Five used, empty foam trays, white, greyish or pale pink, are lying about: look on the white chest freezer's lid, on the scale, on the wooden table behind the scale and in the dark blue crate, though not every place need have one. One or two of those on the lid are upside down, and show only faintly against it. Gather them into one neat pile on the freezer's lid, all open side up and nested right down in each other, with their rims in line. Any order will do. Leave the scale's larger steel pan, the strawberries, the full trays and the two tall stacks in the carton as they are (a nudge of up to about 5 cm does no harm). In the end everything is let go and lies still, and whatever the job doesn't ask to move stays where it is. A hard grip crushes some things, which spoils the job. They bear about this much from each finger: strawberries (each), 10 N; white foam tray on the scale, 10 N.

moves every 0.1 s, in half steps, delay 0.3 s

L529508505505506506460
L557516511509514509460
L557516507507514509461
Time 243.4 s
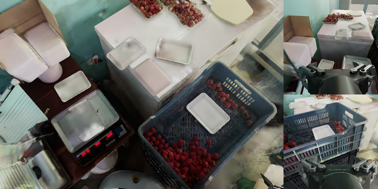C568 R637735259475561575596503529102e595704140 L356696317556556561576496435102e349679193

L555516513509512509480
L562516520511514511492
L572520521511516511500
L550512516507512507500
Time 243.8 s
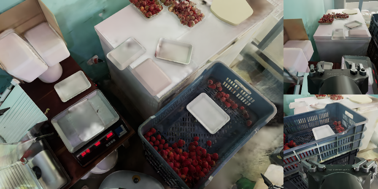C568 R637735259475561575596503529102e595704140 L365698319557556560571504430059e349681193

L548510520507510505500
L555508531511512507500
L569512534513514509500
L544508522509510507500
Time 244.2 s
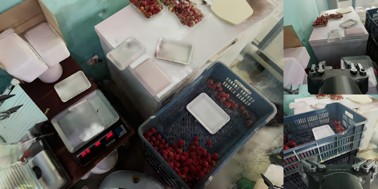C568 R637735259475561575596503529102e595704140 L375701323559556559564512424054e348683194

L546502522509508505500e494518525
L553496533511508507500e493520531
L570496536513510507500
L546498522509506505500
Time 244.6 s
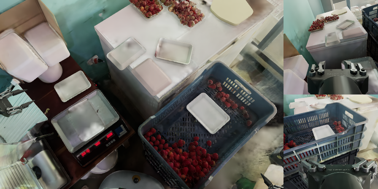C568 R637735259475561575596503529102e595704140 L385703329560554558558521421054e347685199

L549500510508504503500
L561500508510500503500
L581502503512502503500
L556502499508504503500
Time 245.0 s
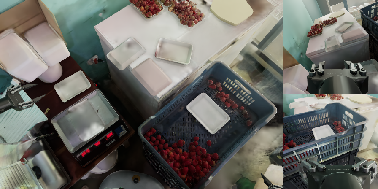C568 R637735259475561575596503529102e595704140 L396703335561553560553529420054e346687204

L547516508506500501500
L548528524510494499500
L566538522510494499500
L549526512506496499500
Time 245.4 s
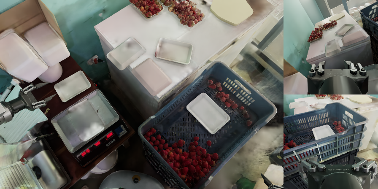C568 R637735259475561575596503529102e595704140 L407703337560549563552536423054e346688204

L543528514506494499500
L541536530508486497500
L555546529508484497500
L540530516506490497500
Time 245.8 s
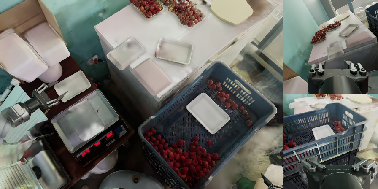C568 R637735259475561575596503529102e595704140 L416709342556545570557541428054e345689205

L540532516504488498500
L537536535506478497500e491482559
L551546527504478496500
L545550528502476498500
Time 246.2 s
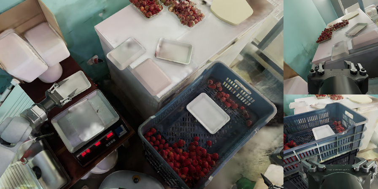C568 R637735259475561575596503529102e595704140 L423716348548540578565543438054e344688211

L543552532500474500500
L541544526500478502500
L537546529500478504500
L537548535501476506500
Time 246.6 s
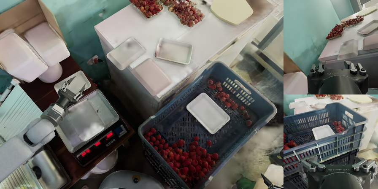C568 R637735259475561575596503529102e595704140 L431724356533535587577544453054e344684228

L537548535499478506500
L536546537499482512500
L534548541500484518500
L534550545500486520500e592482628
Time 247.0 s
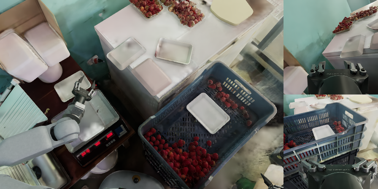C568 R637735259475561575596503529102e595704140 L439733363516536592582546467054e350681257

L519532528501490514500e563476579
L515524533504496520500
L524538540503500530500
L521534532500502524500
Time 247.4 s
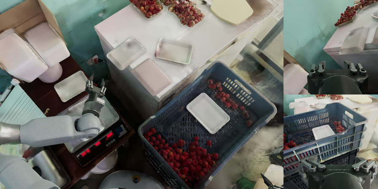C568 R637735259475561575596503529102e595704140 L446742370503537593580555476054e365679282

L515532529500504526500e556478543
L519534532503510534500e567472546
L521530536505514538500
L513530535505516538500
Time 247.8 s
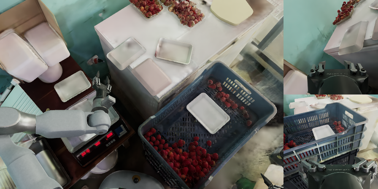C568 R637735259475561575596503529102e595704140 L450748376497535593569568476054e377678293

L515528533507518535500
L515528529507518535500e561470529
L512528525505518534500e565462526
L513518529507520533500
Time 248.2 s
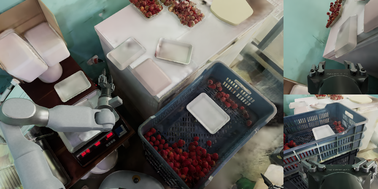C568 R637735259475561575596503529102e595704140 L455753383500531595547584473054e388674301

L511520529509520533500
L510520525507520533500
L503512516504512520500e547474512
L501508516505510516500e551472511
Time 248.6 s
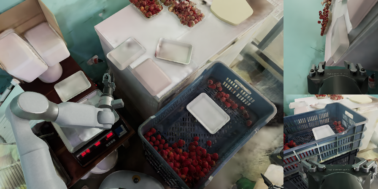C568 R637735259475561575596503529102e595704140 L458758388507527596521594472054e399669305

L510506517508514519500
L505512516506514520500
L501506510503508512500
L499504508503506510500e539484504
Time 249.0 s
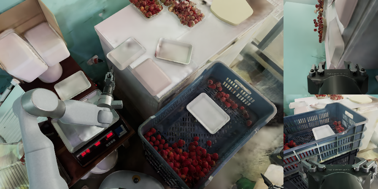C568 R637735259475561575596503529102e595704140 L460761391513525596503597474054e408666308

L503504510503508512500e547482506
L505502514505510512500
L501504512503508512500
L501508510503508512500
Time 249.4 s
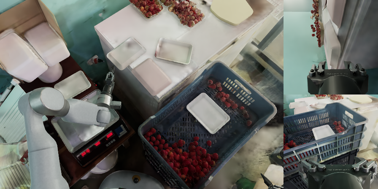C568 R637735259475561575596503529102e595704140 L460763393517525595492597476054e414664309

L503506508503506510500e532494503
L498502504e526494502
L502496502
L498496502
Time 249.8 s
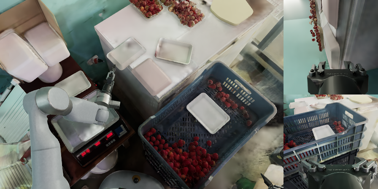C568 R637735259475561575596503529102e595704140 L461764395521524595483596479054e418663309

hold
hold
L504502518
L505506536
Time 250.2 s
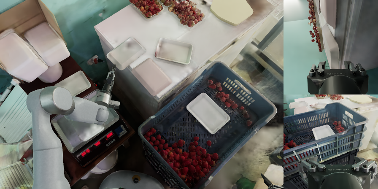C568 R637735259475561575596503529102e595704140 L461764396521524595482596480054e421663310

L508508543500500498500
L508506543
L510506545
L512506547
L509486529502502500483
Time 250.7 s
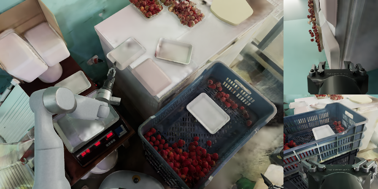C568 R637735259475561575596503529102e595704140 L462765402521524595482596480054e423664310

L505464510502502500483
L504444502500500500484
L506434501500500500493
L511428509500500500490e480446484
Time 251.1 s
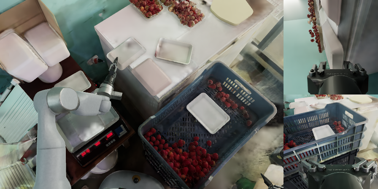C568 R637735259475561575596503529102e595704140 L464764409522523595483596480045e425665310

L513430511498500500493e482448484
L524426516500500500489
L528426520500500500493
L534434525500500500491
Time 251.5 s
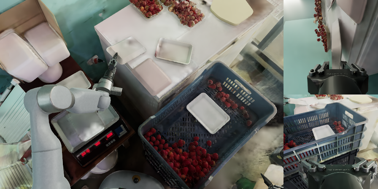C568 R637735259475561575596503529102e595704140 L465751410522524595483596480031e423655308

L537434531502500500494
L542438536502500500493
L544438540502500500495
L546444542500500500495
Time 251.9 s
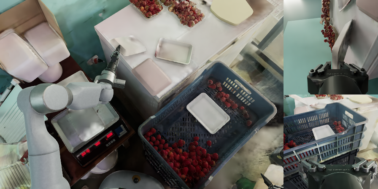C568 R637735259475561575596503529102e595704140 L471738415522524595483596480020e424646304

L544450542
L538464537e512506503
L531476529e507514507
L514494517502498500492
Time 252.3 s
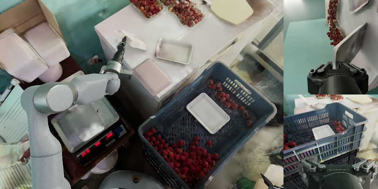C568 R637735259475561575596503529102e595704140 L480727422522524594482596479014e429642303

L505498506502500500492
L502502500500500500495
hold
hold
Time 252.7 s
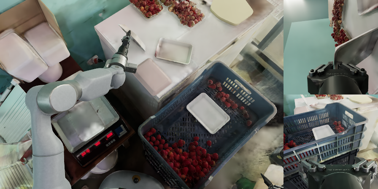C568 R637735259475561575596503529102e595704140 L485723427522523595483597480007e431643304

hold
L496478498498502502500
L494456497496504502500
L479454492491514507500
L466480481481522512500
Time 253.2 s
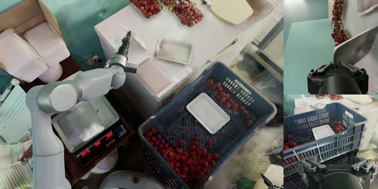C568 R637735259475561575596503529102e595704140 L485723427522524595482596480003e430642303

L450494479477522512500e431456466
L456492478479524512500e431466468
L456492480479524512500
L458490480479524512500
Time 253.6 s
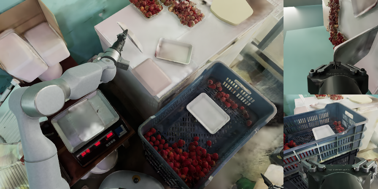C568 R637735259475561575596503529102e595704140 L481717424531535589474593473003e424633297

L454486484479524512500
L452486484479524512500
L467486495491512507500
L474486498493510507500
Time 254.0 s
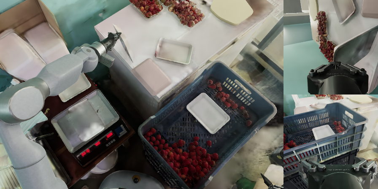C568 R637735259475561575596503529102e595704140 L473717419543552574460584464003e414628292

L479498486487516507500
L467488495489514507500e478508500
L478490500494508505500
L488490499496506502500
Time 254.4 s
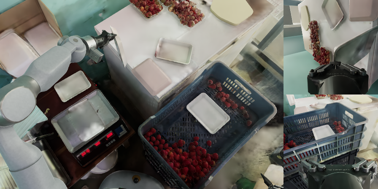C568 R637735259475561575596503529102e595704140 L468716416548562562450577461003e410626290

L489500493492508505500
L486498495492508505500
L486498497494508503500
L486498497494506503500
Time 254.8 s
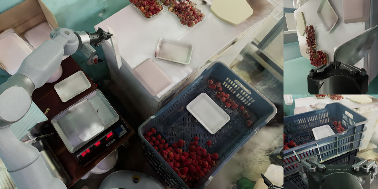C568 R637735259475561575596503529102e595704140 L464714415549567555445573460003e407627290

L484500497494506505500
L488498497496506502500e480516504
L492500499520534524500e480512502
L498500500546564544500
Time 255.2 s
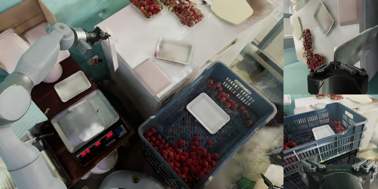C568 R637735259475561575596503529102e595704140 L461714414550571549441570460003e407628290

L508496497553574549500
L502502496553574553500
L502498498557576553500
L504498496557578555500e500498498
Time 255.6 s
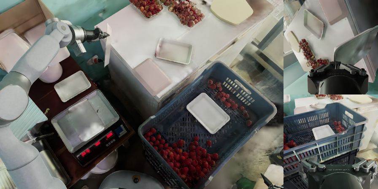C568 R637735259475561575596503529102e595704140 L460713415549572549419559494003e405630291

L501502494555576555500
L504498498553574549500
L500500498553572551500
L498500500555572553500
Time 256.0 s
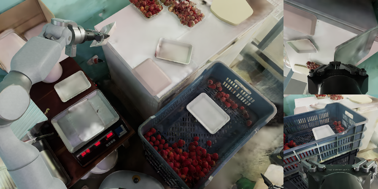C568 R637735259475561575596503529102e595704140 L462712415548571551419513557003e407629291

L500502496553572551500
L498500498553572551500
L494500503531540531500
L498502500507510507500
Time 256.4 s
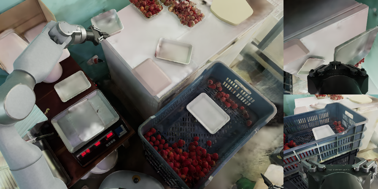C568 R637735259475561575596503529102e595704140 L464711414550569553466459585003e411627291

Le492504501
L496502500
hold
hold
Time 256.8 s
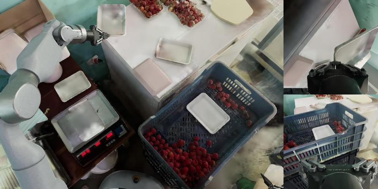C568 R637735259475561575596503529102e595704140 L464711413551568553496440580003e414626291

hold
hold
hold
hold
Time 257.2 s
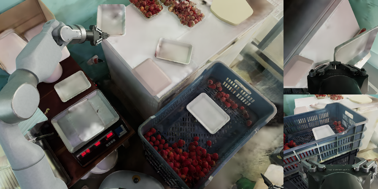C568 R637735259475561575596503529102e595704140 L464711413551568553496440580003e414627291

L518524502502488500500
L535548505502478500500
L537548493500484500500
L534546497500484500500
L536552503502476500500
L550562497502478498500
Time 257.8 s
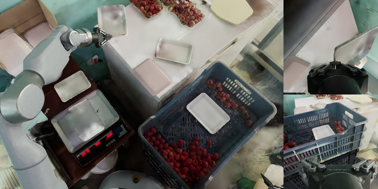C568 R637735259475561575596503529102e595704140 L468716414546567559488439578003e418626291

L548564496500478498500e520522518
L542564500500476498500e514528523
L550556499500478498500
L548560498500476498500
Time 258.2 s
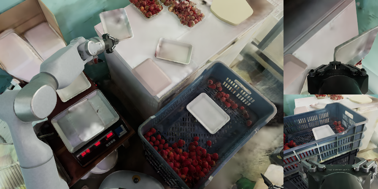C568 R637735259475561575596503529102e595704140 L475726416536565567475438574003e425627293

L548558500500476498500e523542528
L546562498498476498500e515552531
L546556502500476496500
L548554502500476496500
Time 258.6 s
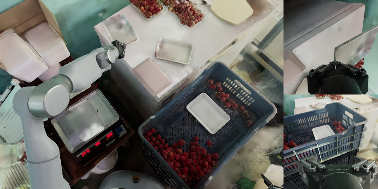C568 R637735259475561575596503529102e595704140 L483738417523565573461438568003e431634298

L542552500500478498500
L526530502500486498500e500548522
L520524504500490498500e486548521
L515524507500486498500
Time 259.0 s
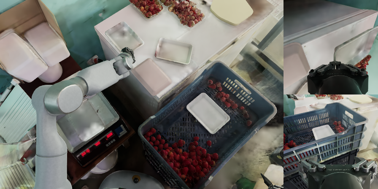C568 R637735259475561575596503529102e595704140 L492750417511565575449439561003e436644303

L520528500500488498500
L518520500500492498500e501538512
L508516503500492500500e489538513
L508514503500494498500
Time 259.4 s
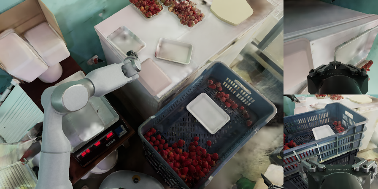C568 R637735259475561575596503529102e595704140 L496757417505566575443440556003e438653307

L508508503500496498500
L506506503500496500500
L508508501500494500500e497526506
L508510499e491530507
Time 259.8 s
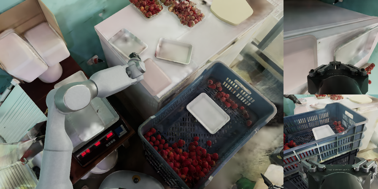C568 R637735259475561575596503529102e595704140 L498760417502566575440440554003e438659309

L504510500500496498500
hold
hold
hold
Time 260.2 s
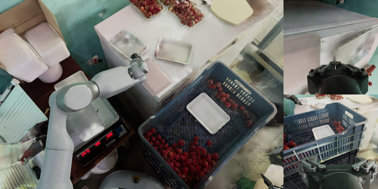C568 R637735259475561575596503529102e595704140 L499762417500566575439441552003e438663310

hold
L502498500500500500509
L502498500500500500509
L500500500500500500507
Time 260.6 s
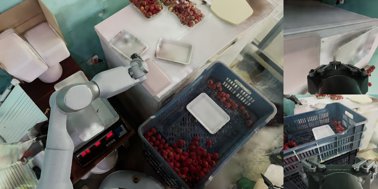C568 R637735259475561575596503529102e595704140 L499762418499566575438441551003e438664310

L500500502
hold
hold
hold
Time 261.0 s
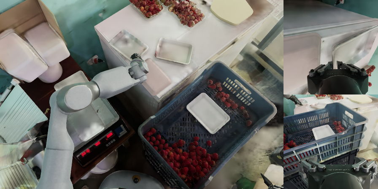C568 R637735259475561575596503529102e595704140 L499762418499566575438441551011e438664310

L501490488
L500480476
L499460464
L500450454
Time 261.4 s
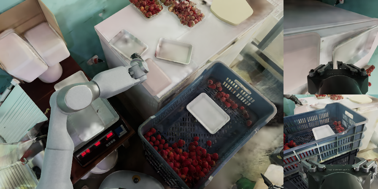C568 R637735259475561575596503529102e595704140 L499762417499566575438441551011e438663310

L511462463497490486512e468484497
L520482478494480474512e474510504
L523496488491476471509
L526494494491476471500
